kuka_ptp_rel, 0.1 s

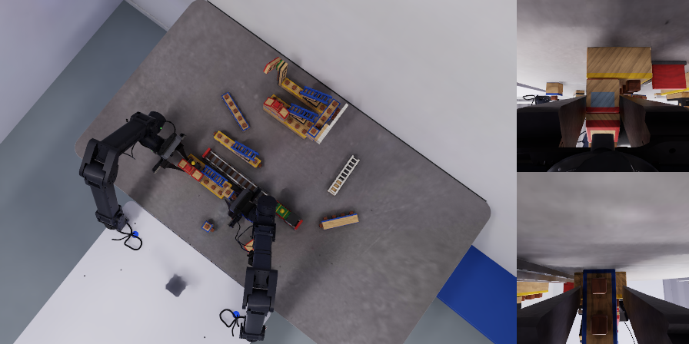R joints 30 119 60 11 -46 -41, 316 36 25, 0 86 -51, -100 1 1, 43. L joints 13 116 65 -61 57 117, 303 232 55, 0 -87 -50, 100 0 0, 31. Camera 296 -116 1526, 10 9 -99, 61 -79 -1

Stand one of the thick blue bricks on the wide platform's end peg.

R: PTP_REL {A1 0.02, A2 -0.04, A3 -0.05, A4 0.04, A5 0.07, A6 0.09}
R: GRIP(44.0)
L: GRIP(0.0)
